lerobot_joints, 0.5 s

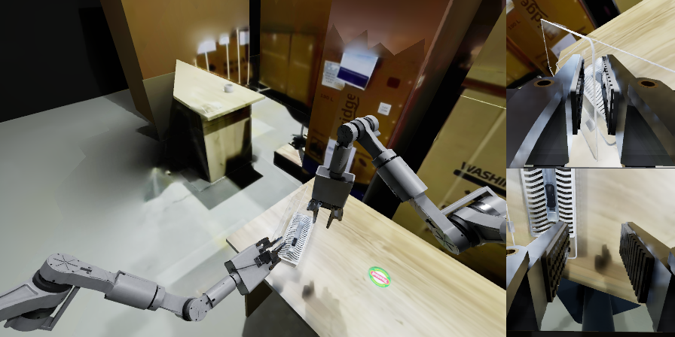R joints -48 85 81 -81 30 113 56, 543 -218 220, 0 0 -100, -42 -91 0, 36. L joints 42 98 9 -58 55 49 -100, 506 -84 152, 71 -66 -25, -67 -53 -52, 12. Torso joints 232. Base. Camera 57 1 838, 77 0 -64, 1 -100 0
{"right_j1.pos": -47.7, "right_j2.pos": 85.4, "right_j3.pos": 81.3, "right_j4.pos": -80.8, "right_j5.pos": 29.8, "right_j6.pos": 113.3, "right_j7.pos": 56.3, "right_grip.pos": 44, "left_j1.pos": 42.0, "left_j2.pos": 97.7, "left_j3.pos": 9.3, "left_j4.pos": -58.1, "left_j5.pos": 55.1, "left_j6.pos": 49.0, "left_j7.pos": -99.9, "left_grip.pos": 15, "t1.pos": 232.0, "forward.pos": 0.0, "left.pos": 0.0, "turn_left.pos": 0.0}

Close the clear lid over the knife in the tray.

{"right_j1.pos": -47.7, "right_j2.pos": 85.4, "right_j3.pos": 81.3, "right_j4.pos": -80.8, "right_j5.pos": 29.8, "right_j6.pos": 113.3, "right_j7.pos": 56.3, "right_grip.pos": 45, "left_j1.pos": 40.2, "left_j2.pos": 100.9, "left_j3.pos": 16.0, "left_j4.pos": -50.4, "left_j5.pos": 59.1, "left_j6.pos": 49.4, "left_j7.pos": -90.8, "left_grip.pos": 17, "t1.pos": 232.0, "forward.pos": 0.0, "left.pos": 0.0, "turn_left.pos": 0.0}
